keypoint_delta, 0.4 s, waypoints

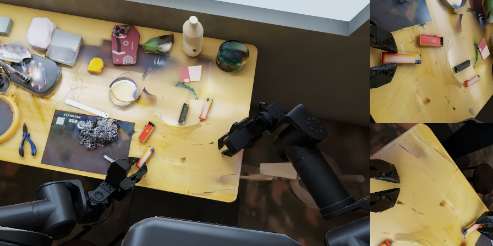R 132 898 82, -40 87 -28, -58 0 81, 12. L -155 910 37, 35 79 50, 82 0 -58, 22. Camera 928, 0 98 19, 100 0 0

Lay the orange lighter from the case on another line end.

R498509501497500503502500496 L500498502511499493493499506
